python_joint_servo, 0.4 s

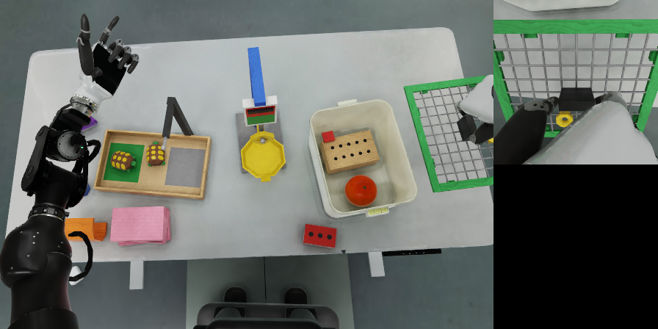R joints 93 -55 -32 62 -107 3 26, 472 -434 108, 0 -12 -99, 99 13 -2, 45, tips 34 93 227, 44 156 226, 11 109 168, -6 123 161, -22 138 155. L joints -51 20 -50 -27 -4 -26 2, 639 285 235, 62 -51 60, 63 -14 -77, 94, tips -70 60 227, -75 178 213, -16 105 170, 1 120 164, 17 134 159. Camera 160 -10 869, 29 5 -96, 1 -100 -5
right.servo_j([1.627, -0.966, -0.559, 1.084, -1.876, 0.056, 0.446])
right.gripper.move(0.045)
right.move_thumb(0.034, 0.093, 0.227)
right.move_index(0.044, 0.156, 0.226)
right.move_middle(0.011, 0.109, 0.168)
right.move_ring(-0.006, 0.123, 0.161)
right.move_little(-0.022, 0.138, 0.155)
left.servo_j([-0.893, 0.341, -0.868, -0.464, -0.062, -0.456, 0.041])
left.gripper.move(0.094)
left.move_thumb(-0.070, 0.060, 0.227)
left.move_index(-0.075, 0.178, 0.213)
left.move_middle(-0.016, 0.105, 0.170)
left.move_ring(0.001, 0.120, 0.164)
left.move_little(0.017, 0.134, 0.159)

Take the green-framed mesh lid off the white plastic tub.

right.servo_j([1.537, -0.908, -0.555, 0.976, -1.849, -0.014, 0.455])
right.gripper.move(0.027)
right.move_index(0.044, 0.156, 0.225)
